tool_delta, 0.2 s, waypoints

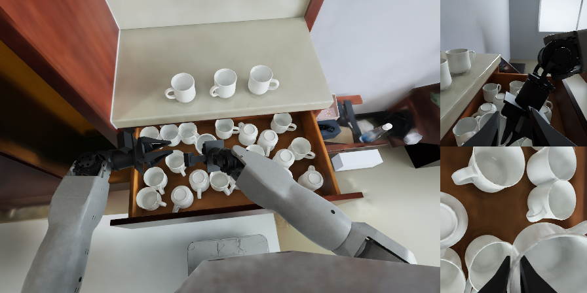R -48 735 294, -41 82 40, -8 -47 88, 9. L -146 570 248, 97 -1 26, 26 0 -97, 28. Base. Head -6 66. Camera 897, 0 92 40, 100 0 0

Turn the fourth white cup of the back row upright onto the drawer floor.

R496504503499498501491 L500500501500500499502 B500500500 E500501
